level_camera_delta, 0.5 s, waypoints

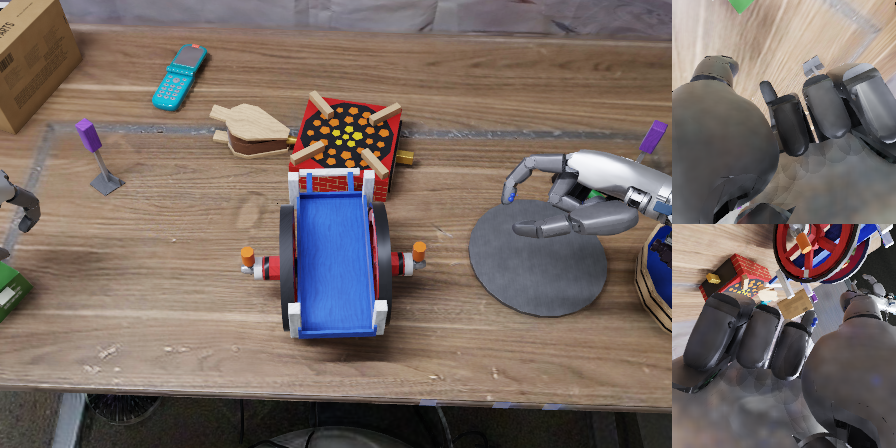R 214 618 437, -83 53 -18, 18 -5 -98, 30, tips -54 -140 239, -50 -179 238, -21 -141 139, -5 -146 136, 10 -155 126. L -404 707 454, -3 100 5, 39 -4 92, 30, tips -46 143 228, -46 182 227, -19 147 133, 3 148 132, 18 156 121. Camera 848, 1 83 56, 100 -1 0

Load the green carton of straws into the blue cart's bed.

R500500500500500500503t500499500i500501500m500500500 L432548487504511513502t500501500i500499500m500500500r500500500
